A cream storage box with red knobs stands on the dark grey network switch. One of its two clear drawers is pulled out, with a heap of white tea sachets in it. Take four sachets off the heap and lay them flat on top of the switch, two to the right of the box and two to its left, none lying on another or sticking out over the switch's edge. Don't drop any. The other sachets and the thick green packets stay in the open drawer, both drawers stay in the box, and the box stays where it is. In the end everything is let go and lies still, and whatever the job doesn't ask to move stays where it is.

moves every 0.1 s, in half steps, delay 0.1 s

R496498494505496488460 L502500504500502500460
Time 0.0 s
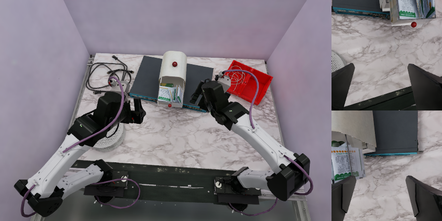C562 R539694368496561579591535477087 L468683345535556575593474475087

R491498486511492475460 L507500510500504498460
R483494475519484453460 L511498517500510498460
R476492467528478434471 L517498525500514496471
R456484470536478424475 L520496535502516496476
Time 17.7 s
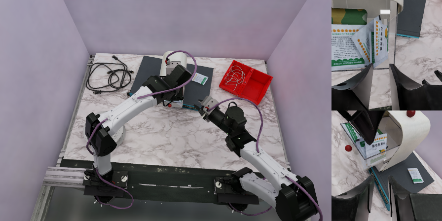C562 R532692361433511573567467566025 L512693371520575564598481491026

R522500501491522511500 L501520518
R523492509500516506500 L499514516
R519486509504512504500 L499514514
R514482507508510504500 L499514514
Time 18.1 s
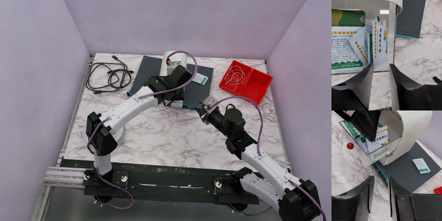C562 R532694360438515577573476564025 L513694372520575563598481491026

R514480507508510504500 L499514512
R512480507508508504500 L499512512
R508484506508506502500 L498510508
R504490504506502502500 L500510506
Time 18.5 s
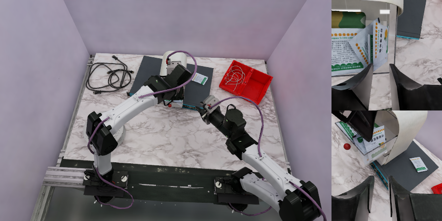C562 R534693360440514579575476561025 L513695373521575563598481491026

R502494504 L500508506
R500496502 L500508506
R498494500 L500506504
L500490496
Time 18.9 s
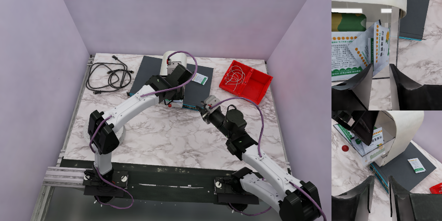C562 R534692360441512580576476560025 L513698374519576562598482491026

L498482492
L496482492
L496482492
L496482492
L496482492
L496486492
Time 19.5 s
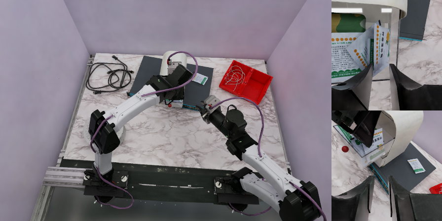C562 R534692361441512580576476560025 L513698374519576562598482491026

L498492494
L500500496
L500506498
L502508498
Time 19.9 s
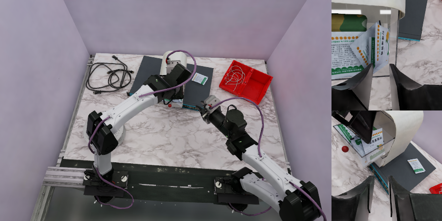C562 R534692361441512580576475560025 L512696374520575563598481491026

L502506500
L502506502
L500508504500500500474
L502508506500500500474
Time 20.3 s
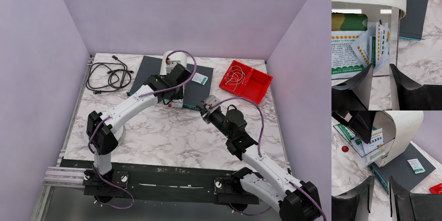C562 R534692361441512580576475560025 L512696374520575563598481491021

L502508506500500500484
L504506504
L504506504
L506506504
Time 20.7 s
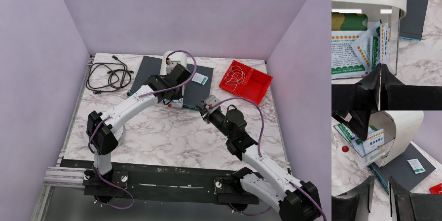C562 R534692360441512580576475560025 L512696374520575563598481491002

L498488496
L491468490
L485442481
L476416473
L476398469
L474398467
L476424469
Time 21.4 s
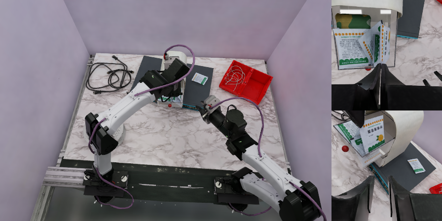C562 R534692360441512580576475560025 L510685372521574563598481491002

L480450471
L485480479496498506499
L491494486496498506499
L498500494
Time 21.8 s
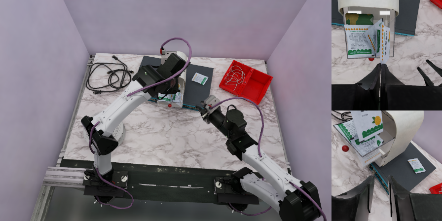C562 R534692360441512580576475560025 L507677369521574564598481490002

hold
hold
L504496502
L504496502
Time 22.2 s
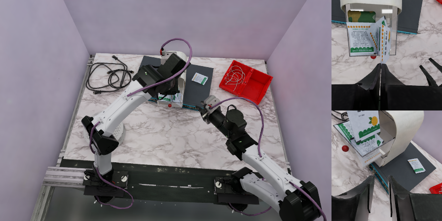C562 R534692360441512580576475560025 L507677368519575563598483491002

L504496500
hold
hold
hold
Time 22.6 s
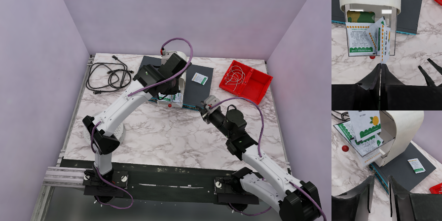C562 R534692360441512580576475560025 L507677368519575563598482491002

hold
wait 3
R500500502500500500514 L480486501497504488499
R500500500500500500514 L460474502495506476499
R500500500500500500510 L424452502489510453499
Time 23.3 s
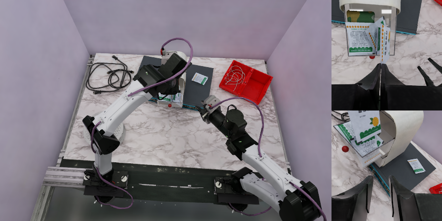C562 R534692360441512580576475560033 L507677368520575562598481491002

L392424504488514435499
L382412511489518420499
L395416514493526414499
R492502502496510500500 L415458529491534416499
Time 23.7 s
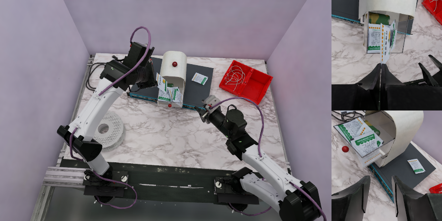C562 R534692360441512580576475560039 L486669372536572559590456499002

R482500503492518498500 L426494542489540418499
R466500504484534497500 L434530568491542420499
R459504510474550497500 L433546584495542420499
R457514516464570496500 L452568601502540432499
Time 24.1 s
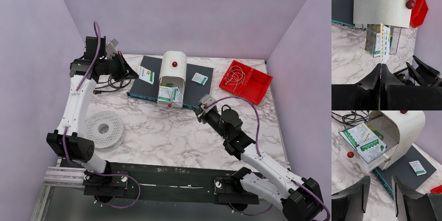C562 R528689359443513581578476558039 L467670382562559552568427502002

R465522520458584494500 L464580608507536444499
R475526519458592492500 L488592609514530463499
R485530515459594490500 L502596608519524477499
R496532508463588488500 L504596614521518489499
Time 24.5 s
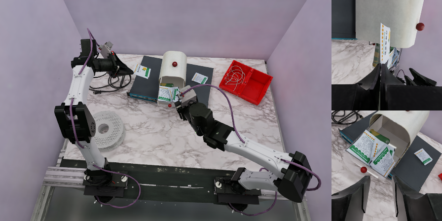C562 R514687362467529590591484539039 L460689401577547542550414504002

R502534502465580488500 L505590620526512495499
R510536495469570486500 L505590626526512497499
R513536489473564485500 L507596624524510499499
R515536485475556483500 L506592610520508501499
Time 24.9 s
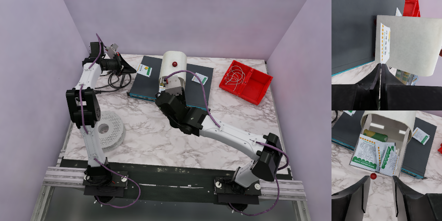C562 R506686365496544590599488510039 L459710420579545542549413501002

R517534483479550481500 L509588594518508501499
R524536491483542481500 L517576557514508501499
R532538500487534479500 L522566533514508499499
R541542510491524478500 L521548511514508499499
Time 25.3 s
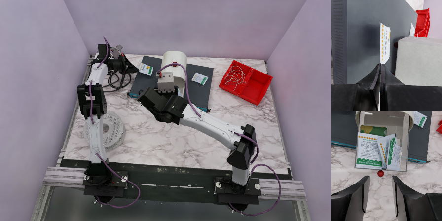C562 R502688365513554583599488492039 L460727434578545543551414499002

R543540522497518480500 L518534503514508497499
R539530518499512484500 L512524497510506497499
R535522516501510486500 L508518496506506496499
R526522507501508486500 L504512494504506496499
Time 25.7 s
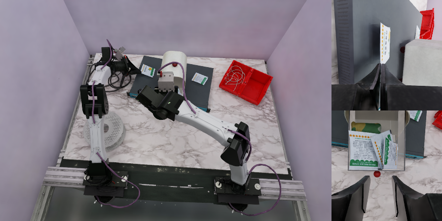C562 R505691366519556581598486487039 L462732435578544544552415495002

R520522503501506486500 L506510492504506496499
R520522503501506486500 L505508490502506496499
R520522501501506486500 L505508490502506496499
R518520503501506486500 L505508490500506496499
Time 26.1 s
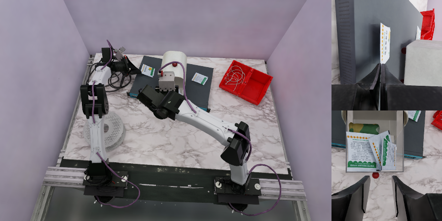C562 R505692367520556580598485487039 L462732436578544545552415493002

R514514503501506490500 L503506490500506496499
R510510503502504492500 L503506490
R508504500 L502506492
R508500500 L500504494
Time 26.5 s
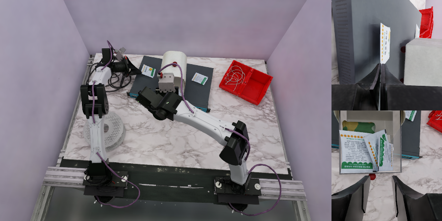C562 R507694367524555580597480485039 L462733435579542544550414492002

R504498500 L498504498
L498504498
L498504498
hold
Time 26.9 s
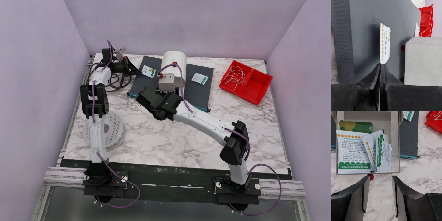C562 R507694367525554580597479484039 L462733435580542543550414491002

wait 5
L500504498498498500524
L500504500498498500524
L500502500498498500521
L500492506
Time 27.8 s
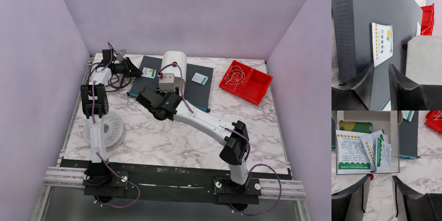C562 R508694367525554580596479484039 L462735433580542542550413493024

L484486501
L469486492
L463484480504500502500
L460480468
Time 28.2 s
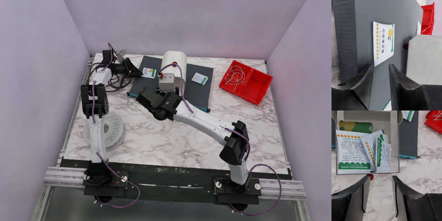C562 R508694367525554580596479484039 L462735433581542541549413492024

L475464445508502506500
L494448426514504507500
L520424401521510509500
L540398392531514510500
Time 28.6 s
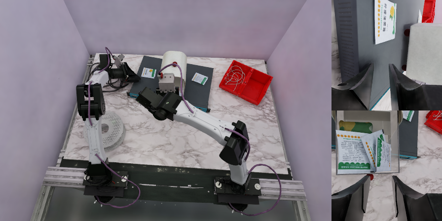C562 R508694367525554580596479484039 L460735422582543538549413495025

R500504508 L550376391541516512500
R503510518 L560364390547518511500
R505514526 L557376407545516509500
R504518528 L546398421539512508500
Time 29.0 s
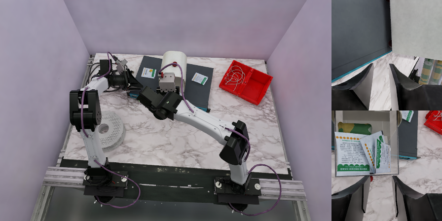C562 R508695369526554580596479483039 L467722402583543535551416483025

R499518524 L529430446530508506500
R495516520 L518452463522504505500
R493512512 L509466483518502503500
R490506509498496504500 L504472496516500503500
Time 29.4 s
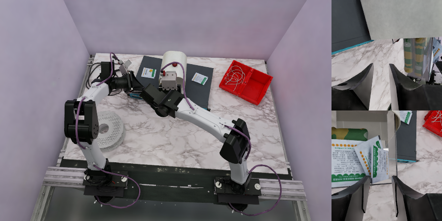C562 R510697372527554580596478482039 L472714391584542535552419472025

R488500503500496504500 L502472504514500503500
R490500501 L502470506514500503500
R490500501 L502470504514500501500
R490500501 L502468504514500501500
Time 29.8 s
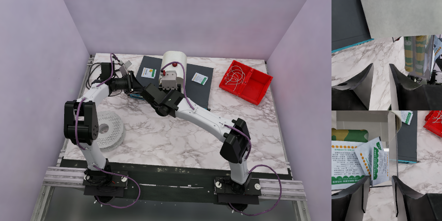C562 R510697373527554580596478483039 L472714391584542535552420472025

R492502498 L502470504514500501500
R494502498 L500478504510500501500
R498502498 L500490504
hold
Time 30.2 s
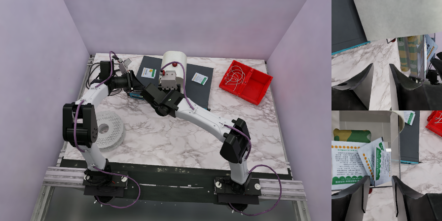C562 R509698373525554580596479484039 L473710391583540537553422467025

L500504504
L500504502
R500496500 L500504502
R500496500
R500496500
R502496500
R502496500
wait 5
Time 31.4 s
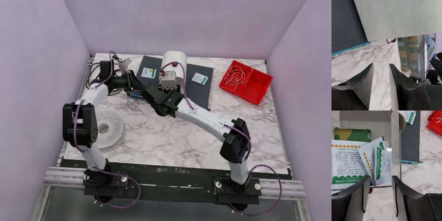C562 R509698373525554580596479484039 L472710391583541538553422467025

hold
hold
hold
hold
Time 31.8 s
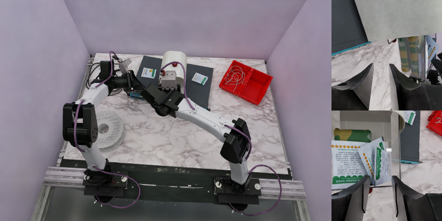C562 R509698373525554580597480484039 L472711391583541538553422467025

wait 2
R500500500500500500462
R500500500500500500462
R500500500500500500475
hold
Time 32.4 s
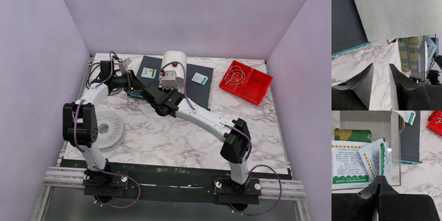C562 R509698373525554580597480484002 L472710391583541538553422467025

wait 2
R500498500
hold
R494486498
R490474497
R484452495502500502500
R480442493504500502500
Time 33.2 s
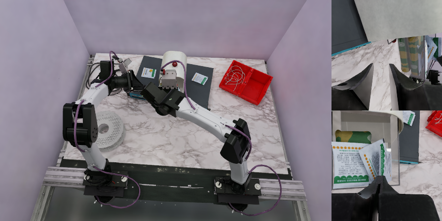C562 R509694373524554581597481484002 L472710391583541538553422467025

R471430490508500506500
R467428484512500505500
R473442487512502503500
R481458491512504499500
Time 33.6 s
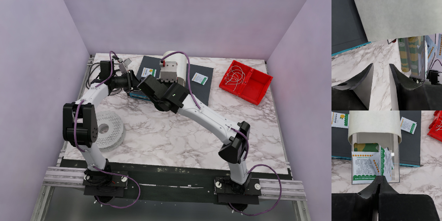C562 R505679372518551584598490485001 L472710391583541538553422467025

R492488498506506496500
R494510502504506492500
R492522504501504490500
R490522505501504490500
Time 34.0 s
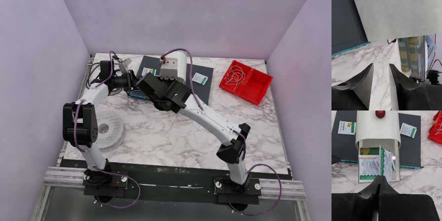C562 R505673371517549586598494484001 L472710391583541538553422467025

R488522505502504492500
R488522505502504492500
R488518503502502494500
R494508502
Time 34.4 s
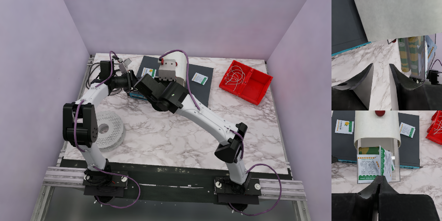C562 R504676371520548585598490483001 L472710391583541538553422467025

R500496502
R502492502
R502492502
R500494502
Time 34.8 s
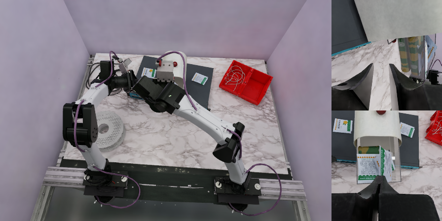C562 R503677371521547586598489482001 L472710391583541538553422467025

R500494500
R500494500
R500494500
R500494500
R500494500
R500496500
R500496500
R502496500
R502496500
R502496500
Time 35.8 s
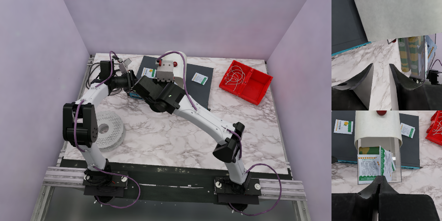C562 R503677371521547586598489482001 L472711391583541538553422467025

hold
R502496498
R502498498
R508496496500498498500
R514496491500494496500
R523498485502490494500
R529502480501484488500
R531504478503480486500
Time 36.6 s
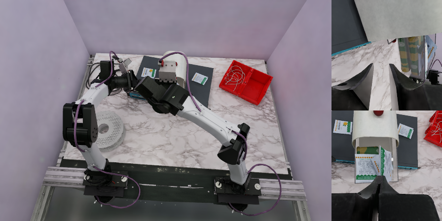C562 R506675370520546586598489484001 L472711391583541538553422467025

R527502480505476486500
R529508482507472484500
R531512484507468480500
R541518488509462475500
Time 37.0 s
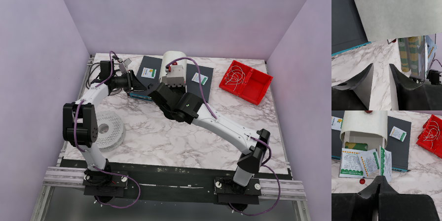C562 R514674365515542589598482492001 L472711391583541538553422467025

R548520493509456473500
R562528506510448469500
R571532522512442467500
R570548542516432461500
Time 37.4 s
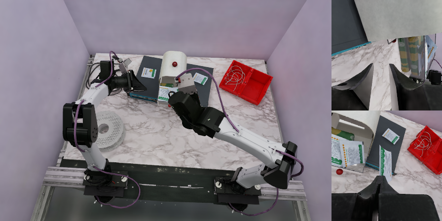C562 R527678362505538592595470508001 L472711391583541538553422467025

R561562553517422455500
R532586570519412451500 L510480491496494506500
R505600582521404449500 L521460481495488514500
R475616594523396449500 L540424466489476527500
